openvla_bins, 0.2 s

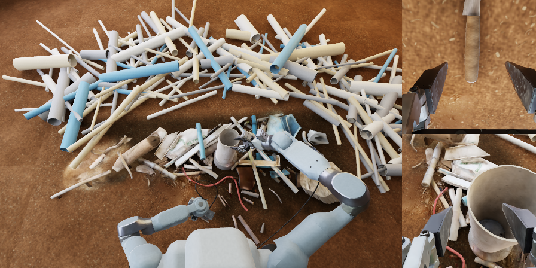R 184 54 1243, -66 6 75, 39 -82 41, 56. L -31 507 1405, -8 43 90, -43 80 -42, 62. Camera 1576, 1 -45 -89

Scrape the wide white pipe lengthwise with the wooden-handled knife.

136 124 112 127 127 128 192 129 120 112 128 127 128 192
